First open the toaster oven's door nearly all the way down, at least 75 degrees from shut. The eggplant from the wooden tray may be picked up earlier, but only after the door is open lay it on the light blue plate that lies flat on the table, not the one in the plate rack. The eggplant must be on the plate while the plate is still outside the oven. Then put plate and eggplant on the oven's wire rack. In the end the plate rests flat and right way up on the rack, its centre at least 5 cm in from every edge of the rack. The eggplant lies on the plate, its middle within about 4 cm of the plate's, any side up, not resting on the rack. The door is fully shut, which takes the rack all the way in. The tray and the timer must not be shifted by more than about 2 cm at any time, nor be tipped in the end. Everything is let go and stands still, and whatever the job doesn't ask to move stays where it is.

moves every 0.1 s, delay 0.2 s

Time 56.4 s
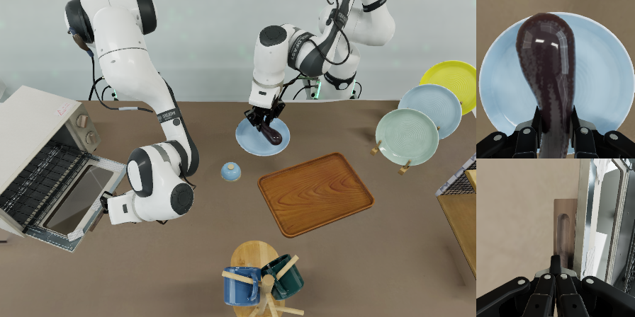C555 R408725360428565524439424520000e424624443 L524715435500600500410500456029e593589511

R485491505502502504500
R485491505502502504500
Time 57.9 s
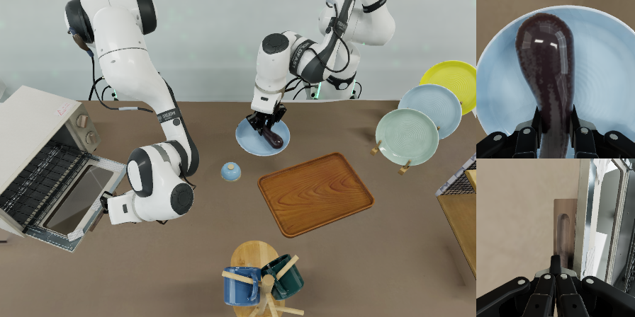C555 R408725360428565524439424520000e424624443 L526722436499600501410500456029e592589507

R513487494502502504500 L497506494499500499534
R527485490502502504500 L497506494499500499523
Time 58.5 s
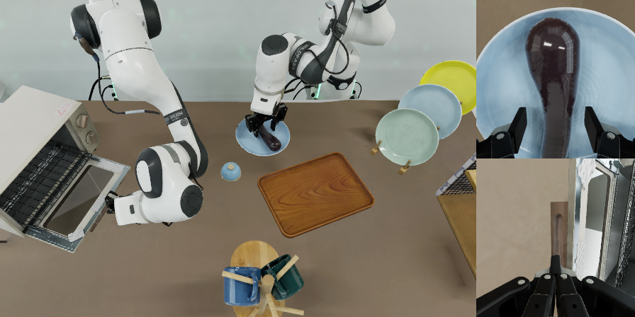C555 R416716357425562524442421522000e428627442 L525721434500600500410500457062e592589507

R537444517503496497500 L512412496
R548457530503492496500 L522411495
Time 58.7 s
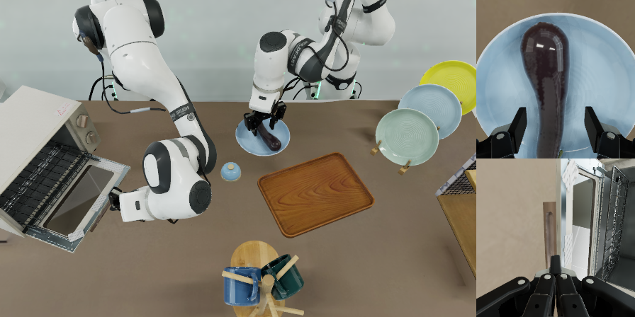C555 R419709356425561524443421522000e429627443 L524715433501600501410501456062e593589510

R561473545503489495500 L542425489
R568483557503487495500 L556440483
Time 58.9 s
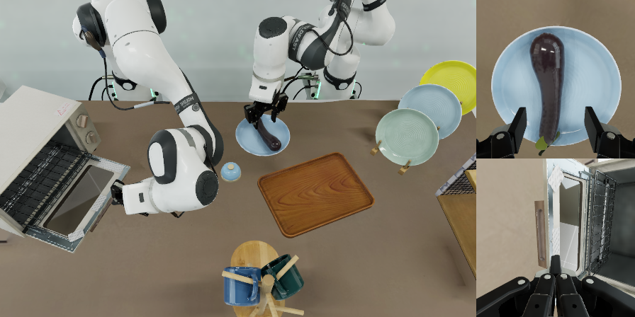C555 R425701357425563521441422521000e430624445 L526702431502600499411502455062e596588516

R569490564503487495500 L568453478502501503507
R568493565502488495500 L572460475503501503507
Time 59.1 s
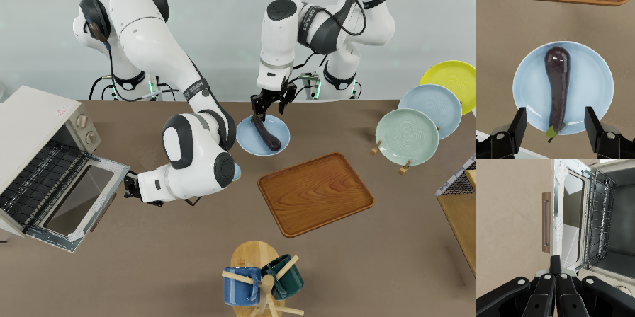C555 R436699362425564516438423516000e432620450 L534692428503600498411501455062e598588522

R566495564502488494500 L573463474502501502509
R565495562502488493500 L573462473502502502500
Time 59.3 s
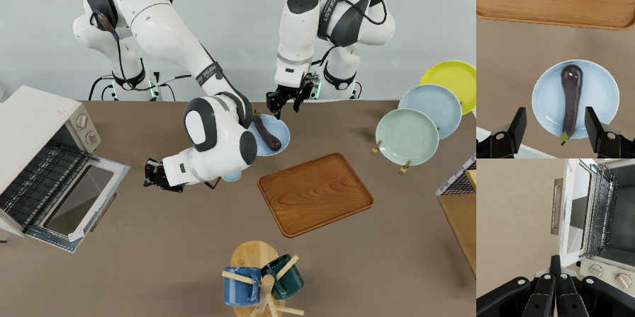C555 R447697371424565510436424511000e435616455 L545687423502600499411501455069e601589525

R565495560502488493500 L573461472501502501505
R565495560502488493500 L574460472
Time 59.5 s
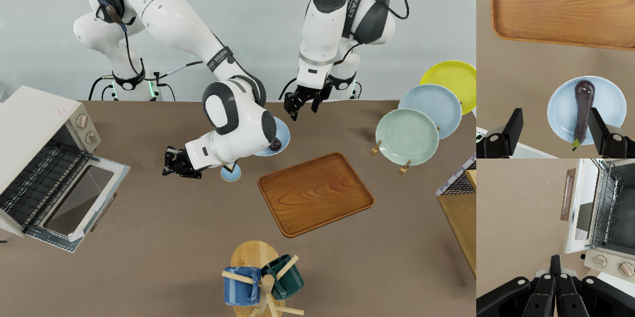C555 R461697381426567503433426505000e437613461 L560681416501600499411500454072e602589526

R565495559502489494500 L574460471501502500505
R565496559502489494500 L574460471
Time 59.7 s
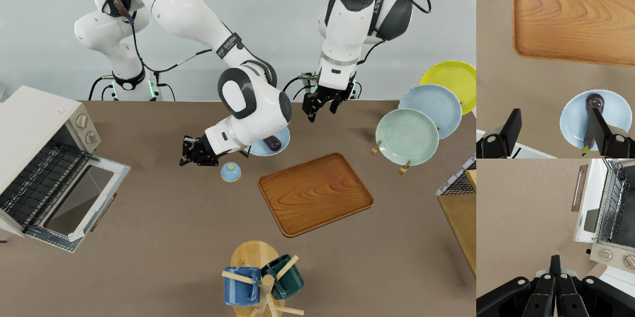C555 R472696389427569498431427500000e439611465 L572676411500600499411500454075e603589526

R565496558503489494500 L573461470502502500506
R566496557503489494500 L572463468502503500500
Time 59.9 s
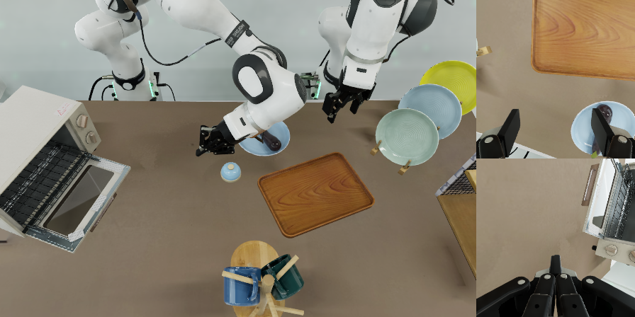C555 R482696397429570493430429495000e441610468 L584671407501600498411500454077e604589525

R567494556503489494500 L571465465503503501506
R569494555503489494500 L571467463503503501500
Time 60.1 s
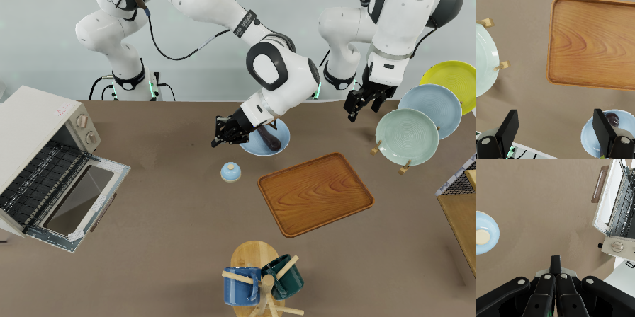C555 R490696403431571489429430491000e443610470 L592666403501600498411500454081e604589524

R570494555504489494500 L568469463503502500505
R572497554505489495500 L566470464503502500500
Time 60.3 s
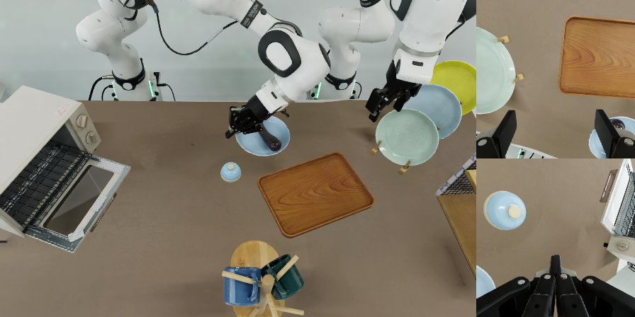C555 R503694413435574482428433484000e446610474 L606661397500600497411499454083e605588519

R572498554505490496514 L556473468503502500500
R572499553505490497513 L548475472503503500500
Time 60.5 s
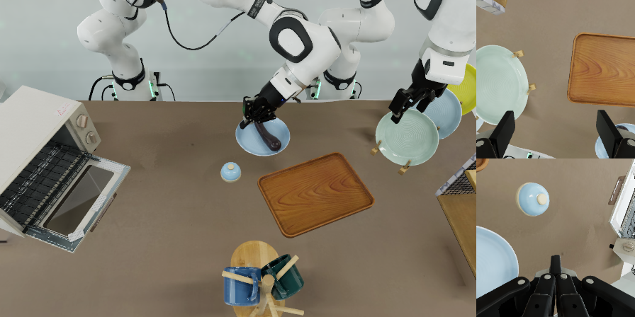C555 R511693418438576479427435480000e448611476 L614658393500600497411499454086e605588515

R566503548505490497528 L535480479503503500500
R561507543505489498516 L525484484503503500500
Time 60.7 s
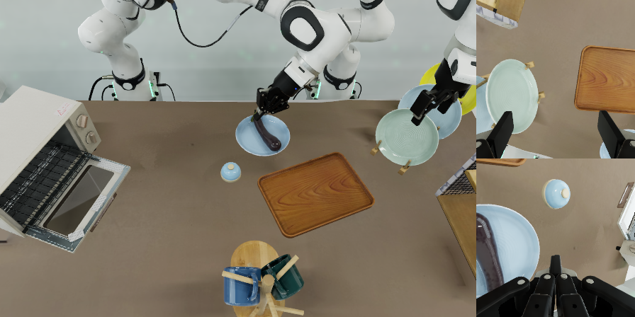C555 R524693429443578475427438474013e454615479 L625654388500600498411499454086e606588509

R550519534505492500515 L513488491503502500500
R542529526504495501500 L506491496502502501500
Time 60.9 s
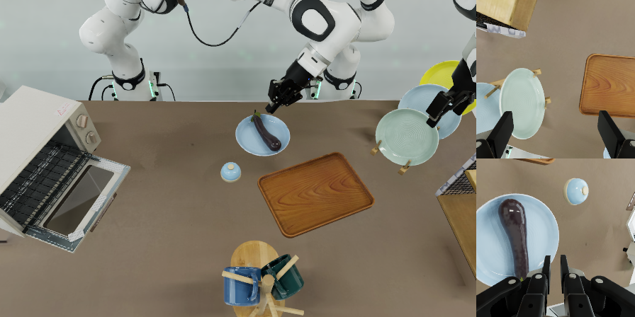C555 R533695436446580473426440469027e458619482 L628652386501600498411500454086e607588505

R532540518503498502500 L501493500502503501500
R525547512503499503500 L500494502502503501500
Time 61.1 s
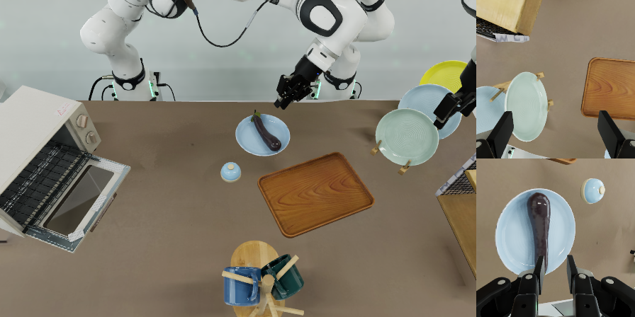C555 R538697440447580472427441467028e461623483 L629652385501600499411500454086e607588504

R519544508502500503500 L500495503502503501500
R515538506 L500495503502502501500
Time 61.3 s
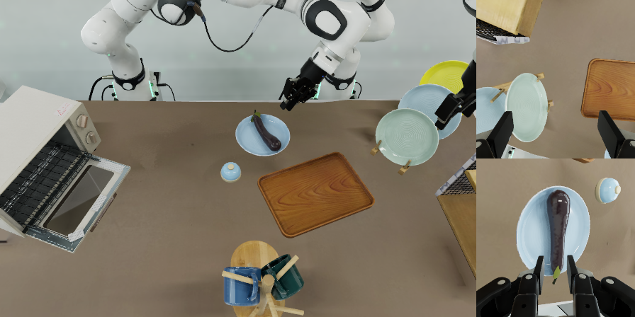C555 R543707442447580473428440465028e466631483 L629651385501600499411500455086e607589504

R512526505 L500496501
R510517505 L499497500
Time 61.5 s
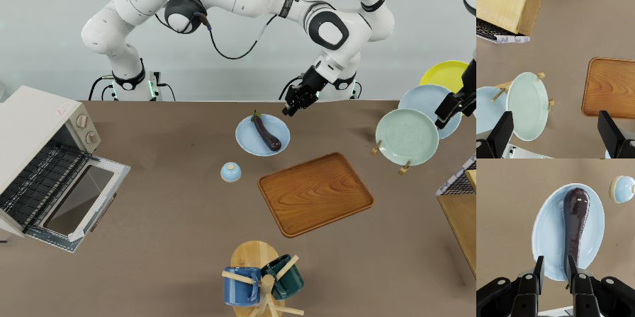C555 R545714443446580474428440464028e469636483 L630651385501600500411501455086e607589503

R507506503 L498499499
R505500502 L497501499
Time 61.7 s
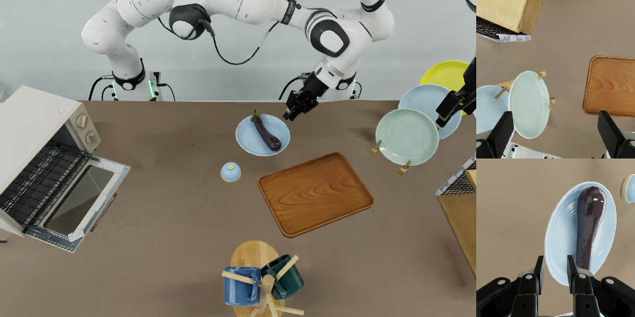C555 R546716443446580474429440464028e470638483 L630650385501600500410501456086e607589503

R503497501 L497501499
R501496501 L497501500
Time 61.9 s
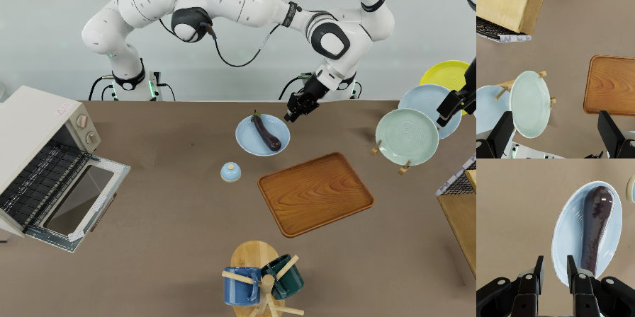C555 R547717444446580474428440464028e471640484 L630650385501600501410501456086e607589503

R500497501
R500497502
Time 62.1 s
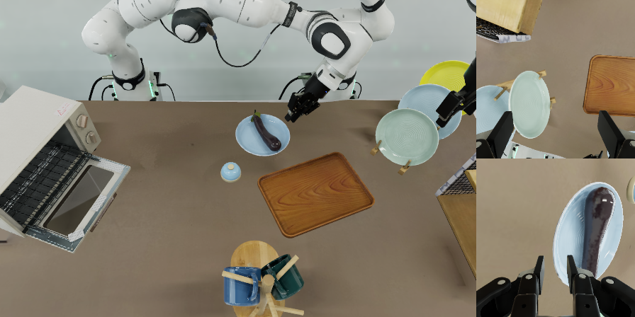C555 R547717444446580474428440465028e471640484 L630650385501600501410501456086e607589502

R499498502
R499498502
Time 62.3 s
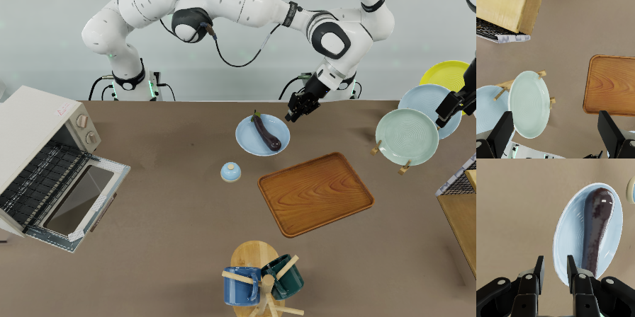C555 R547717443446580474428440465028e471640484 L630650385501600501410501456086e607589502

hold
hold
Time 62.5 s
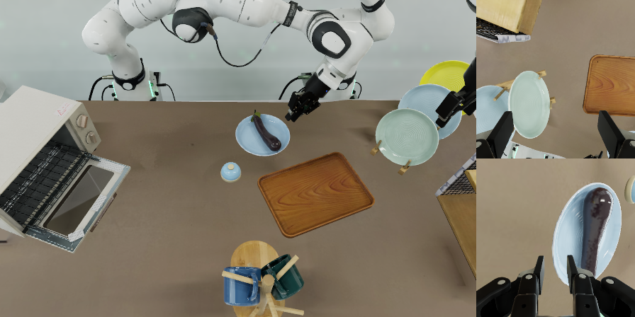C555 R547716444446580474428440465028e471641484 L630650385501600501410501456086e607589502

hold
hold
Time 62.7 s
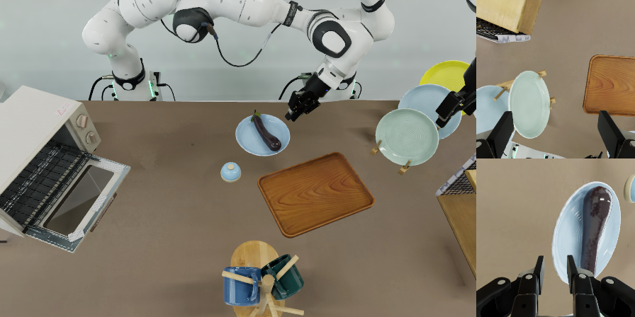C555 R547716444445579474428439465028e471641485 L629650385501600501410501456086e607589502

hold
hold
